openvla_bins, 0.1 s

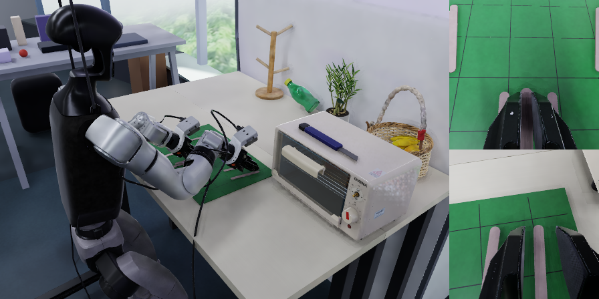R 85 46 1095, 72 37 59, 41 46 -78, 24. L -78 15 1139, 64 36 68, 54 43 -72, 8. Camera 634, 0 -86 -52

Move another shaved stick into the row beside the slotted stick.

128 132 130 128 127 129 53 128 132 130 128 128 129 0
